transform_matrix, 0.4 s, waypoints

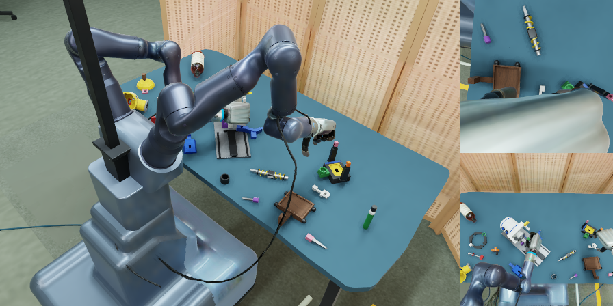R 403 -343 201, -3 17 -98, 98 20 0, 55, tips -13 84 129, -27 129 150, -30 77 98, -43 78 81, -58 81 72. L 456 38 77, 42 50 -76, 76 -65 -1, 17, tips -4 93 113, 16 109 145, 17 78 90, 32 83 76, 51 85 69. Camera -399 -758 994, 52 50 -69, 70 -71 1
right matrix: -0.193 0.981 -0.031 0.403 0.965 0.195 0.175 -0.343 0.178 0.004 -0.984 0.201; gripper: 0.055; thumb: -0.013 0.084 0.129; index: -0.027 0.129 0.150; middle: -0.030 0.077 0.098; ring: -0.043 0.078 0.081; little: -0.058 0.081 0.072
left matrix: 0.499 0.760 0.417 0.456 0.575 -0.650 0.497 0.038 0.649 -0.008 -0.761 0.077; gripper: 0.017; thumb: -0.004 0.093 0.113; index: 0.016 0.109 0.145; middle: 0.017 0.078 0.090; ring: 0.032 0.083 0.076; little: 0.051 0.085 0.069

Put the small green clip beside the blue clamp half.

right matrix: -0.192 0.981 -0.033 0.412 0.965 0.194 0.175 -0.332 0.178 0.002 -0.984 0.201; gripper: 0.060; index: -0.027 0.128 0.150
left matrix: 0.498 0.759 0.420 0.442 0.575 -0.651 0.496 0.021 0.650 -0.005 -0.760 0.086; gripper: 0.027; thumb: -0.003 0.092 0.115; index: 0.016 0.110 0.146
